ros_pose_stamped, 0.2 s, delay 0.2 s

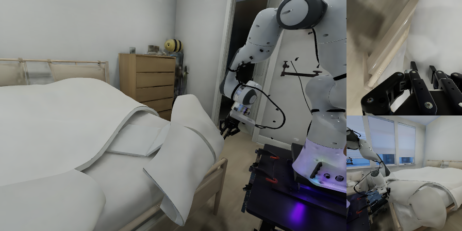R 412 -123 142, 33 18 -93, 84 39 37, 23. Camera 200 809 561, 49 -81 -32, -85 -53 6
pose: {position: {x: 0.4120, y: -0.1233, z: 0.1424}, orientation: {x: 0.528, y: 0.828, z: 0.166, w: 0.091}}
gripper: {position: 0.0226}

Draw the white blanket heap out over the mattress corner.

pose: {position: {x: 0.4257, y: -0.1367, z: 0.1356}, orientation: {x: 0.535, y: 0.819, z: 0.171, w: 0.114}}
gripper: {position: 0.0120}
